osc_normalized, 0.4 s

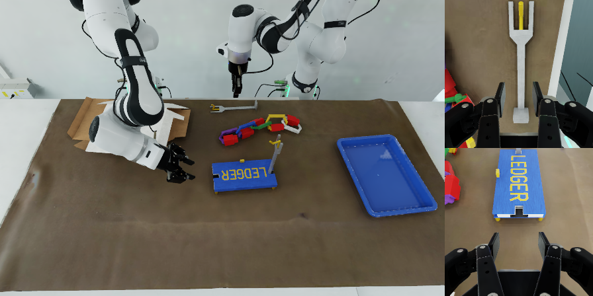R 577 -125 89, -5 70 -71, 100 7 1, 56. L 204 45 104, 3 -1 -100, -100 -6 -3, 36. Camera 1041 -46 876, -58 3 -82, 2 100 2

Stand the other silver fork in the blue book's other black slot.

[0.000, 0.000, 0.000, 0.000, 0.000, 0.000, -0.28, -0.002, -0.012, -0.005, -0.001, -0.002, -0.009, 0.18]
